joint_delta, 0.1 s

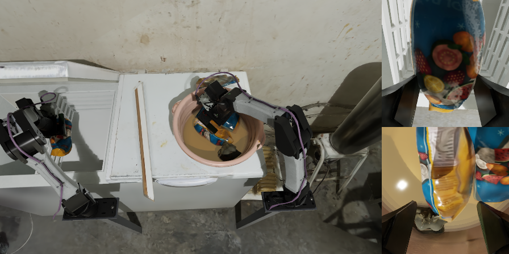R joints 38 119 92 -46 -3 -9, 339 -132 422, 21 22 -95, 74 -67 1, 87. L joints 35 124 79 -27 10 27, 361 633 334, 35 3 -94, 10 -99 1, 72. Camera -172 21 1338, 48 -3 -88, -4 -100 1

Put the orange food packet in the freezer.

R501501502464497502499 L499495498503504501461
